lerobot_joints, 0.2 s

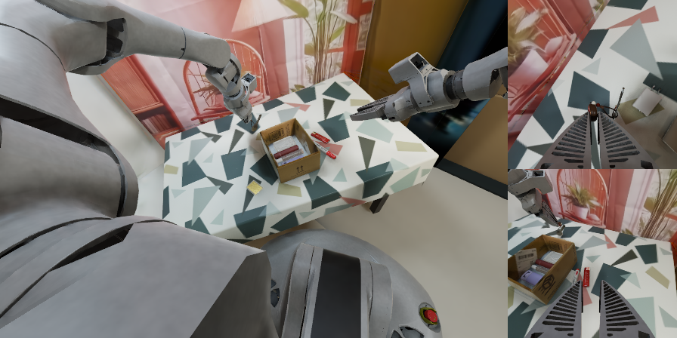R joints -5 -48 -49 -105 48 -49 23, 605 2 173, 39 66 -64, 86 -51 0, 30. L joints -60 48 144 -83 -107 37 17, 639 429 91, 42 21 -89, -30 -89 -35, 12. Base. Head 25 54. Camera 29 48 643, 51 36 -78, 32 -92 -22
{"right_j1.pos": -5.1, "right_j2.pos": -48.0, "right_j3.pos": -48.9, "right_j4.pos": -105.1, "right_j5.pos": 48.3, "right_j6.pos": -48.9, "right_j7.pos": 23.5, "right_grip.pos": 25, "left_j1.pos": -60.3, "left_j2.pos": 47.9, "left_j3.pos": 144.2, "left_j4.pos": -82.6, "left_j5.pos": -106.8, "left_j6.pos": 36.8, "left_j7.pos": 16.8, "left_grip.pos": 10, "forward.pos": 0.0, "left.pos": 0.0, "turn_left.pos": 0.0, "pan.pos": 25.0, "tilt.pos": 54.0}

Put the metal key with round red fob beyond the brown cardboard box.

{"right_j1.pos": -5.1, "right_j2.pos": -48.0, "right_j3.pos": -48.9, "right_j4.pos": -105.1, "right_j5.pos": 48.3, "right_j6.pos": -48.9, "right_j7.pos": 23.5, "right_grip.pos": 25, "left_j1.pos": -58.4, "left_j2.pos": 45.5, "left_j3.pos": 143.5, "left_j4.pos": -79.8, "left_j5.pos": -110.2, "left_j6.pos": 35.1, "left_j7.pos": 18.6, "left_grip.pos": 5, "forward.pos": -0.1, "left.pos": 0.0, "turn_left.pos": 0.0, "pan.pos": 25.0, "tilt.pos": 53.9}
